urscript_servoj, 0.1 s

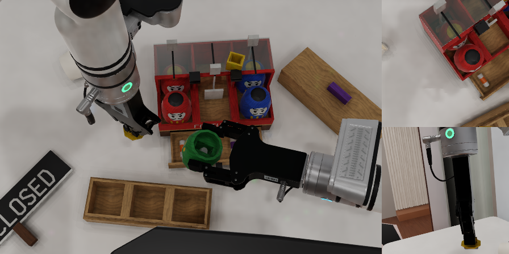R joints -4 98 61 89 -55 45 -99, 292 -15 193, 38 90 -21, 91 -41 -11, 52. L joints -109 -74 10 -79 43 -50 -15, 332 84 191, -1 -2 -100, -59 -81 2, 5. Camera 105 21 764, 36 -3 -93, -8 -100 0
servoj([-0.0621, 1.7099, 1.0645, 1.5520, -0.9662, 0.7821, -1.7320]) # right
rq_move(48) # right
servoj([-1.9051, -1.2933, 0.1725, -1.3703, 0.7442, -0.8748, -0.2682]) # left
rq_move(233) # left

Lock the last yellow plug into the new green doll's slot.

rq_move(213) # right
servoj([-1.9654, -1.2351, 0.0406, -1.3731, 0.7873, -1.0374, 0.0323]) # left
rq_move(255) # left
